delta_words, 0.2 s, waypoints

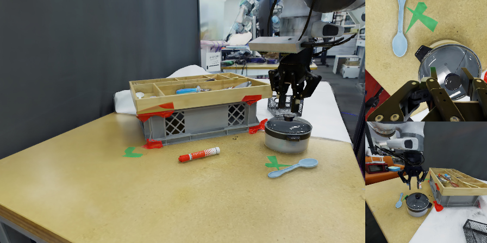R 274 185 583, -1 100 1, -46 -2 89, 38. Camera 312, -1 35 94, 100 4 0

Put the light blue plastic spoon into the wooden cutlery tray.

R left 15 down 11 near 72 tipnear 1 cw 4 tipright 1 open 1
